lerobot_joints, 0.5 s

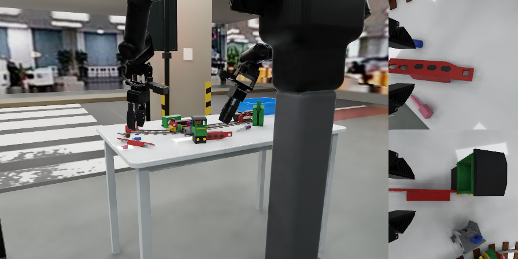R joints 110 -161 -81 -102 -81 50 -17, 327 114 86, 11 45 -89, 97 -25 -1, 46. L joints 68 119 20 -82 -21 -21 -25, 412 487 80, 16 4 -99, -60 80 -7, 49. Camera -729 828 344, 86 -46 -23, -47 -88 0
{"right_j1.pos": 110.3, "right_j2.pos": -161.1, "right_j3.pos": -80.6, "right_j4.pos": -102.1, "right_j5.pos": -81.5, "right_j6.pos": 49.9, "right_j7.pos": -17.1, "right_grip.pos": 47, "left_j1.pos": 67.5, "left_j2.pos": 118.5, "left_j3.pos": 20.4, "left_j4.pos": -82.3, "left_j5.pos": -21.2, "left_j6.pos": -20.8, "left_j7.pos": -24.8, "left_grip.pos": 50}

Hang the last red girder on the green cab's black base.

{"right_j1.pos": 110.3, "right_j2.pos": -161.1, "right_j3.pos": -80.6, "right_j4.pos": -102.1, "right_j5.pos": -81.5, "right_j6.pos": 49.9, "right_j7.pos": -17.1, "right_grip.pos": 47, "left_j1.pos": 67.3, "left_j2.pos": 118.6, "left_j3.pos": 19.6, "left_j4.pos": -83.6, "left_j5.pos": -25.4, "left_j6.pos": -17.5, "left_j7.pos": -24.6, "left_grip.pos": 49}
